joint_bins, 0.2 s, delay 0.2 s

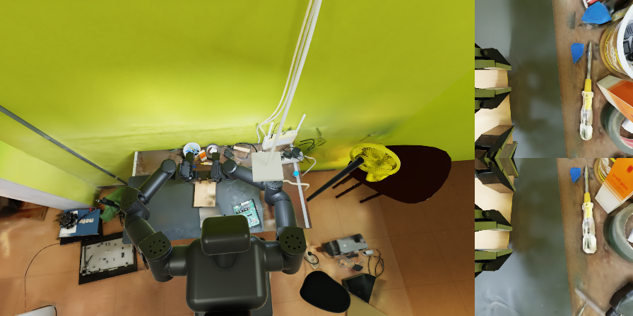R joints -64 -6 87 -61 -146 28 -65, 432 88 50, 1 16 -99, -4 -99 -16, 28. L joints -58 42 -71 -75 132 58 54, 436 190 50, 0 -16 -99, -4 -99 16, 27. Camera 13 -34 1352, 40 -2 -92, -5 -100 1

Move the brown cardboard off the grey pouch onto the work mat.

128 125 127 128 128 125 128 57 122 117 125 144 121 137 120 58
